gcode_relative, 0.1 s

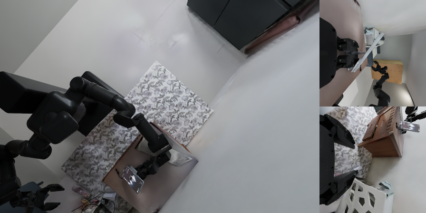R 268 -452 434, 75 29 -59, 36 -93 1, 82. L 558 -45 526, -30 -93 -21, -95 31 0, 11. Camera 463 351 1589, -3 5 -100, 81 59 0

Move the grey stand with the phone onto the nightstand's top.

T2 G91 G1 X0.9 Y0.1 Z-1.9 A0.0 B0.0 C0.0 S0.0
